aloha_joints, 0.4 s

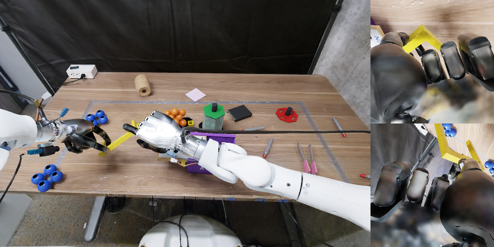R joints -33 -42 -69 -116 -74 -3 -15, 403 182 177, 46 63 -62, -32 -54 -78, 30, tips -22 -141 240, -21 -183 242, -3 -138 146, 20 -138 142, 36 -148 131. L joints 81 41 -19 -129 15 29 -54, 395 276 126, -19 -64 -74, 82 31 -48, 16, tips -27 154 226, -28 178 227, -6 148 137, 11 154 131, 27 162 117. Camera 30 23 631, 68 1 -73, 1 -100 -1
[1.414, 0.722, -0.332, -2.244, 0.259, 0.498, -0.948, 0.16, -0.027, 0.154, 0.226, -0.028, 0.178, 0.227, -0.006, 0.148, 0.137, 0.011, 0.154, 0.131, 0.027, 0.162, 0.117, -0.576, -0.735, -1.204, -2.020, -1.293, -0.055, -0.270, 0.31, -0.022, -0.141, 0.240, -0.021, -0.183, 0.242, -0.003, -0.138, 0.146, 0.020, -0.138, 0.142, 0.036, -0.148, 0.131]

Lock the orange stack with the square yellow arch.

[1.405, 0.713, -0.318, -2.260, 0.249, 0.508, -0.950, 0.00, -0.027, 0.154, 0.226, -0.028, 0.178, 0.227, -0.006, 0.148, 0.137, 0.011, 0.154, 0.130, 0.027, 0.162, 0.117, -0.580, -0.712, -1.216, -1.988, -1.324, -0.066, -0.298, 0.30, -0.022, -0.141, 0.240, -0.021, -0.183, 0.242, -0.003, -0.138, 0.146, 0.020, -0.138, 0.142, 0.036, -0.148, 0.131]
